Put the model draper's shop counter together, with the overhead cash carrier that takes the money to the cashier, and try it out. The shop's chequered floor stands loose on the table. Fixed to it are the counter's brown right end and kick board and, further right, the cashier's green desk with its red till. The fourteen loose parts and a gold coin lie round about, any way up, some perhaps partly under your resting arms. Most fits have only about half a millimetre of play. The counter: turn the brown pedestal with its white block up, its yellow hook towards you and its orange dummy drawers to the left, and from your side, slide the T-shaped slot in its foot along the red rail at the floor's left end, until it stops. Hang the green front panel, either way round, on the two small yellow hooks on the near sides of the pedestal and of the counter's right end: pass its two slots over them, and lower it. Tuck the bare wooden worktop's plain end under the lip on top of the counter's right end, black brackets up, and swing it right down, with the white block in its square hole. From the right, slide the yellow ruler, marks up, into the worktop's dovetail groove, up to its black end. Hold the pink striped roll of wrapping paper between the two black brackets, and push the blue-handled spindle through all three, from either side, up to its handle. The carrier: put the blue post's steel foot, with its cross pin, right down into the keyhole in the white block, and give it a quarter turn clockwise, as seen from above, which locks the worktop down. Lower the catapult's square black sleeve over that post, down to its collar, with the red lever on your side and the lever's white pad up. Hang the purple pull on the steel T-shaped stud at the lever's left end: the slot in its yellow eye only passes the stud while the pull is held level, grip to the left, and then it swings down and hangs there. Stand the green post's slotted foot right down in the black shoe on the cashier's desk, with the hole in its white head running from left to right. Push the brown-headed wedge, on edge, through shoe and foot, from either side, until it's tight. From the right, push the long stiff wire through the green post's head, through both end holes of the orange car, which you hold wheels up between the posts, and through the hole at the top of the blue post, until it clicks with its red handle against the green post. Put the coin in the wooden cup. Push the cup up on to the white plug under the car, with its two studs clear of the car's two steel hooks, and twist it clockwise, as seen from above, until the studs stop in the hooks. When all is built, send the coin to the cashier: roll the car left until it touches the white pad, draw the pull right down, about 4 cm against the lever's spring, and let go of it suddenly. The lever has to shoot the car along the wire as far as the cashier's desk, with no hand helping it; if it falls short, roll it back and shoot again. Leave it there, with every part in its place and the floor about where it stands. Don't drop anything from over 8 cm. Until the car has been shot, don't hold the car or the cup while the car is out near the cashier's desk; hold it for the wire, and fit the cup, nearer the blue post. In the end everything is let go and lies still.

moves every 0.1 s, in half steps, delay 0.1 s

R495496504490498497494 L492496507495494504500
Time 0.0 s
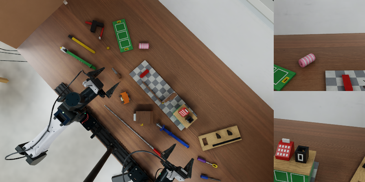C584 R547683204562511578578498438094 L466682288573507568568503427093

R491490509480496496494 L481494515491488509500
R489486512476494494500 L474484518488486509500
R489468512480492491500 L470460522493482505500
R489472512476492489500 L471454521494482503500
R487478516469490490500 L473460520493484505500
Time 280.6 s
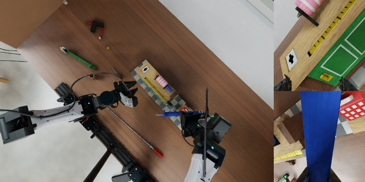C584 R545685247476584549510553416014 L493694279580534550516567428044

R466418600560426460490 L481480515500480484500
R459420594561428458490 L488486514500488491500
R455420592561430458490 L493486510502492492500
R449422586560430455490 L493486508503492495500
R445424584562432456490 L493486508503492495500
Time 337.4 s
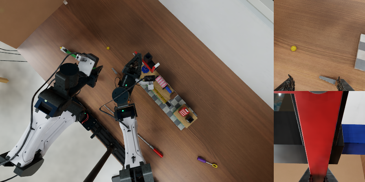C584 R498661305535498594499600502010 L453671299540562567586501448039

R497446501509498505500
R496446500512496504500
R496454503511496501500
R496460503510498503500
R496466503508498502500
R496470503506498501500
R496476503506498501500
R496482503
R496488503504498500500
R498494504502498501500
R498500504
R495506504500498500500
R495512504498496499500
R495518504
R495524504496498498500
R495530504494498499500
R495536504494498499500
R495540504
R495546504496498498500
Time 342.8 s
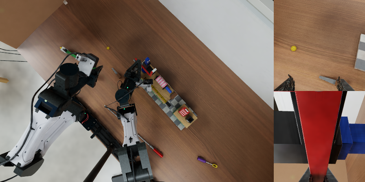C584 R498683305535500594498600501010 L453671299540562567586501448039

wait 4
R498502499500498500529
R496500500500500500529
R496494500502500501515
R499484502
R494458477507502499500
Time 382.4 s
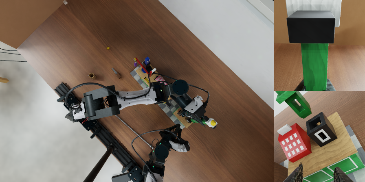C584 R548704228566536566541556428029 L563665238568500426426499432014

L496498495
L497496496
L496496498
L498496499
hold
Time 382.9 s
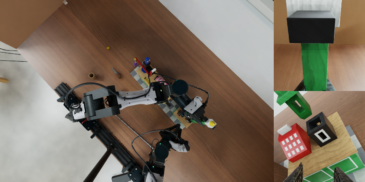C584 R548704228566536566541556428029 L563666237567500426426501433014

hold
hold
L500496500
L500496500
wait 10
L500502500
L500508500
L500512500
L500520500
L500524500
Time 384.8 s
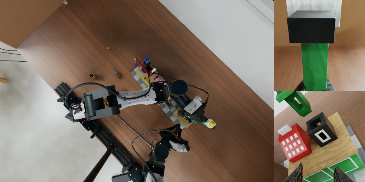C584 R548704228566536566541556428029 L563665237567499426426503433014

L500528500
L502534501
L504538500
L504536500499500506490
L504538500498500508490
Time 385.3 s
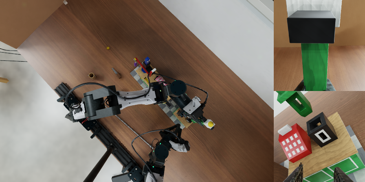C584 R548704228566536566541556428029 L562665237567498426426504433014

L504534500498500508490
L504532500499500506490
L503532499498500508490
L504532500498500508490
L503526499499500506490
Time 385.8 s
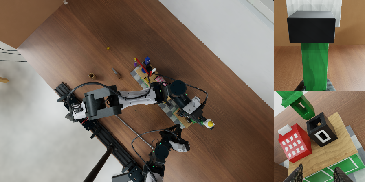C584 R548704228566536566541556428029 L563667237567498426426503433014

L502516501
L500506500
hold
hold
L500504500499500502509
L498508499
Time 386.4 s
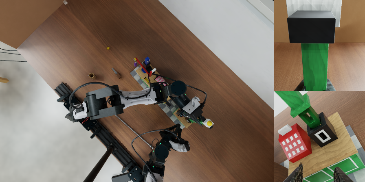C584 R548704228566536566541556428029 L563670237567499426426501433014

L500514500
L500516500
L500518500
L500518500
L500512500
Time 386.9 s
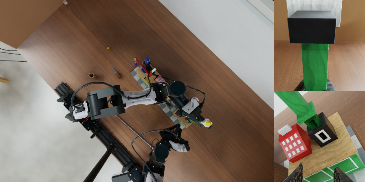C584 R548704228566536566541556428029 L563673237567500426426501433015

L500512500
L500512500
L500514500
L502514501
L500512500
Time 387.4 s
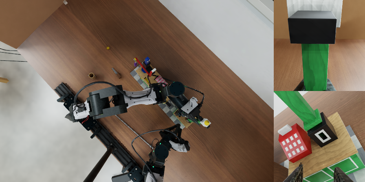C584 R548704228566536566541556428029 L563676237567500426426501433015

L500506500
hold
hold
hold
hold
hold
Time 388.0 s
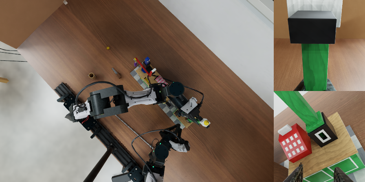C584 R548704228566536566541556428029 L563676237567499426426501433015

hold
hold
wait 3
L500502500500500500520
L500500500500500500520
L500498500500500500510
